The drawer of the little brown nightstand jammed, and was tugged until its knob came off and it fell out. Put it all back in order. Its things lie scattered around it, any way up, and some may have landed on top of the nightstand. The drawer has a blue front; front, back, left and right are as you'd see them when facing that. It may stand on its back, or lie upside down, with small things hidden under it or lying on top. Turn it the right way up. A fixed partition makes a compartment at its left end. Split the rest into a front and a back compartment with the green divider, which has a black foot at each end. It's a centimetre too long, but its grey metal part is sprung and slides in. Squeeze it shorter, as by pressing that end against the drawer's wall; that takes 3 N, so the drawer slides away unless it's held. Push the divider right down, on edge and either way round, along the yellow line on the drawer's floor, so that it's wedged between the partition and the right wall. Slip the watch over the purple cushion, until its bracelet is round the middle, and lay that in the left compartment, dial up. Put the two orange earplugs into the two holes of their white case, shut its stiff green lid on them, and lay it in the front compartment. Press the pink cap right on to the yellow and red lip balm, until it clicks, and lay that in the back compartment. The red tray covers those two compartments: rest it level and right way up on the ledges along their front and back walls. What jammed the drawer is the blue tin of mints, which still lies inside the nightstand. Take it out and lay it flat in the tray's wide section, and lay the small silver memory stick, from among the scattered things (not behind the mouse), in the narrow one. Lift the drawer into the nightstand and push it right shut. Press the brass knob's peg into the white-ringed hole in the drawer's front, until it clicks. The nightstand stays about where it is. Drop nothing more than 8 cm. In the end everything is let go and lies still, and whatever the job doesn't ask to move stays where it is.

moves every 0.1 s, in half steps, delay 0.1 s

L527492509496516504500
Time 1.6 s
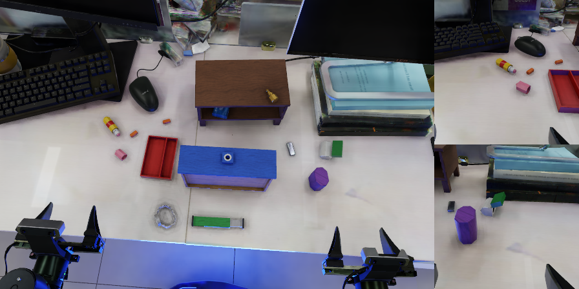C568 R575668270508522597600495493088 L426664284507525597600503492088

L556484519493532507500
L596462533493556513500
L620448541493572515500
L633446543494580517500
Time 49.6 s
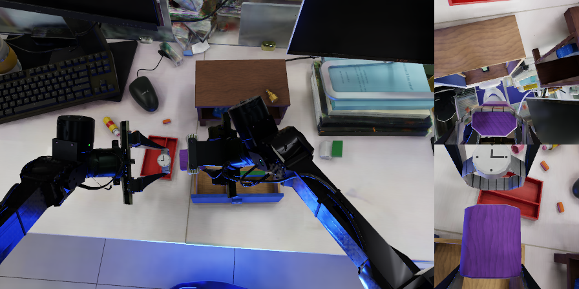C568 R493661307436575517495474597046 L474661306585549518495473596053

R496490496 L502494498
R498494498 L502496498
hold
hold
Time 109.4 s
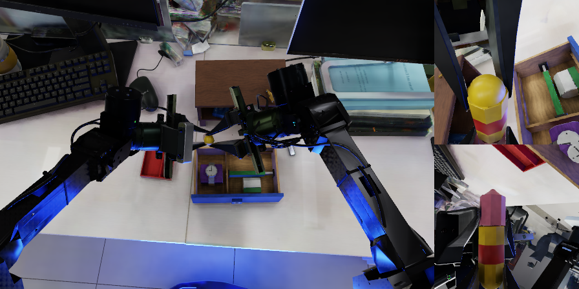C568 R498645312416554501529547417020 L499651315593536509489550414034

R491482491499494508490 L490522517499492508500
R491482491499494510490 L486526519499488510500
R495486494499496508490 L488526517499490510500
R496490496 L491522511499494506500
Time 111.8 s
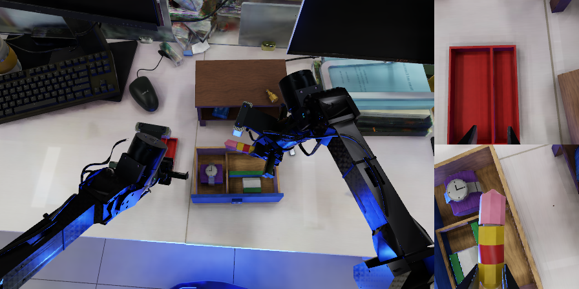C568 R524666312456590504518504598020 L467677311508587549599500484024

R520520494513466485490 L496498500
R512510497505486491490 L496496502
R508504497500496496490 L496498502
R508504497 L498498502
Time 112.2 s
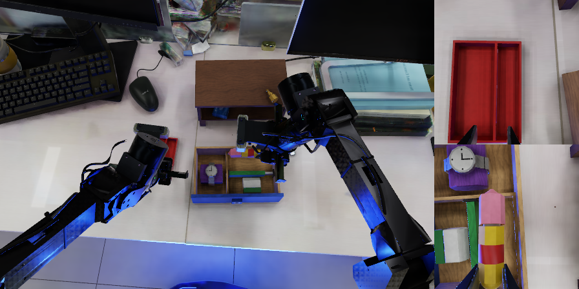C568 R525667312459591504508499600020 L467678310508587549599499485024

R506504495 L498498502
R506506495
R506506497
R504506498
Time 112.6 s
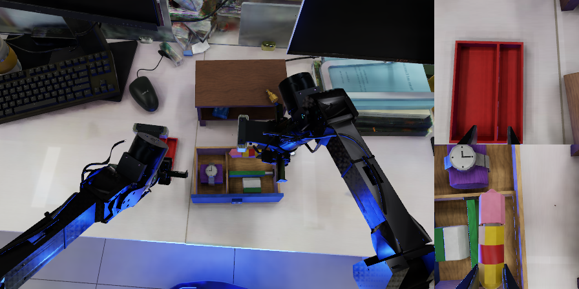C568 R525668312459591503508500600020 L466677311507587549599500486024

hold
hold
hold
R502522500
R504544500502500498490
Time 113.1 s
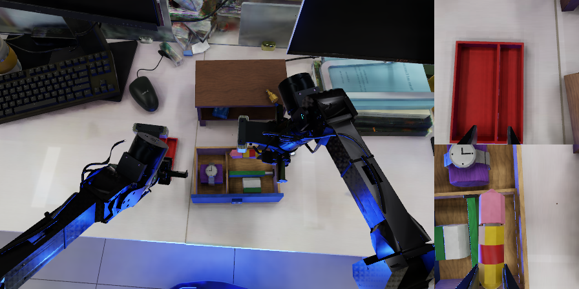C568 R526670311460592502508501600020 L466677311507587549599500486024

R502530502
R499520508506500501490
R497520508506500503490
R497524506
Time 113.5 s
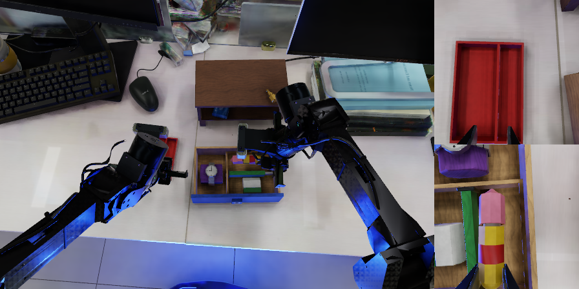C568 R526678311461592502508501600020 L466677311507587549599500486024

R497520506
R497510506
R498508504
R498510504
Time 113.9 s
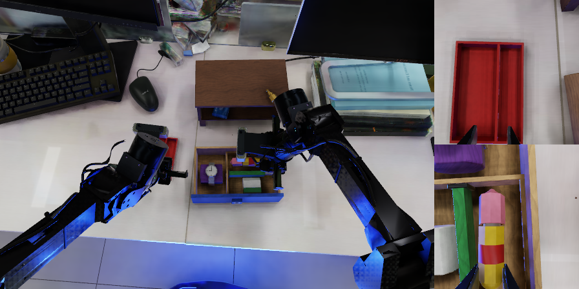C568 R526681311461592503508500600020 L466677311507587549599500486024

R498512502
R496512502
R496512504
R496510504
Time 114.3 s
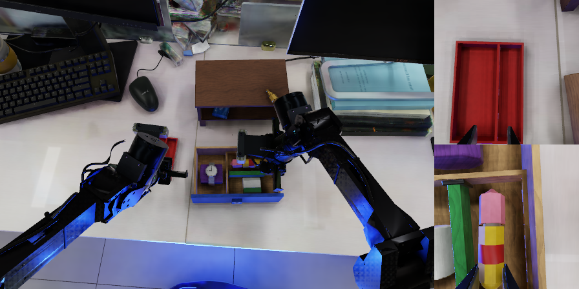C568 R526684311461592504508499600020 L466677311507587549599500486024

R496506502
R496502502
R496500502
hold
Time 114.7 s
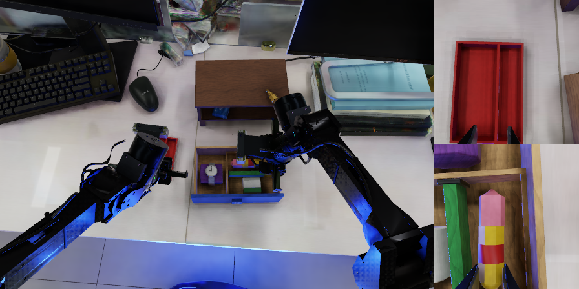C568 R526684312461592504508499600020 L466677311507587549599500486024

hold
hold
hold
hold
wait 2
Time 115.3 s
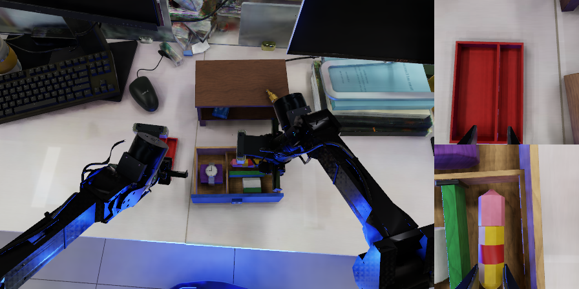C568 R526684312460592504508499600020 L466677311507587549599500486024

hold
hold
R502500500500500498514 L501512508
R502498500500500498505 L502526516
L502544526
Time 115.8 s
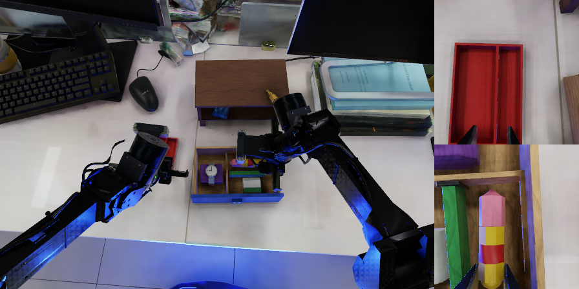C568 R526684312460592504508499600027 L467679312507586550599500486024

L503554532
R504486500 L505550528
R504472498 L506540520500502500500
R502450498 L505526514
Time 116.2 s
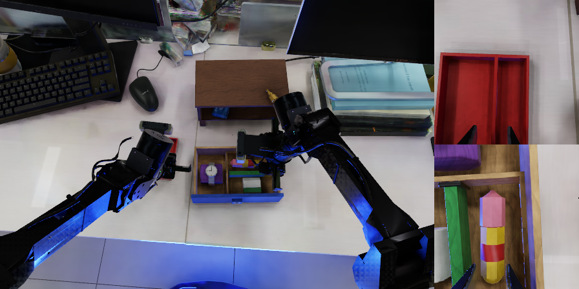C568 R526682312460592504508500600025 L468688317507586550599500487024

R502434498 L503518510
R504442498 L500512504
R505458493 L500506500
R506478495 L500504500500502500477
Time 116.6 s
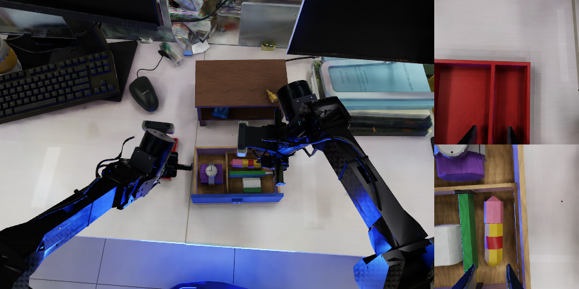C568 R526673312460592504508499600025 L468690319507586550599500487024

R504488498 L500504498498502500477
R502494500 L500504498498502500490
R502494500 L498506496
R502494500 L498504498
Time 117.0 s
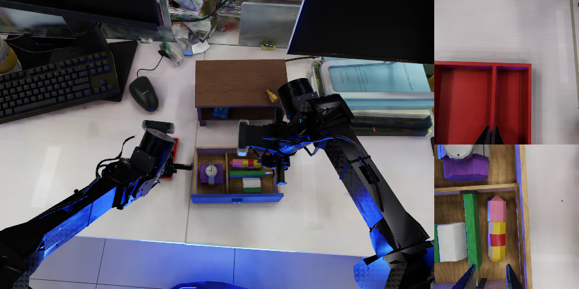C568 R526672312461592503508500600025 L468689319507586551599500486003

R504496500 L500504498
R502496500 L500504496
R502496500 L500504496
L500504498
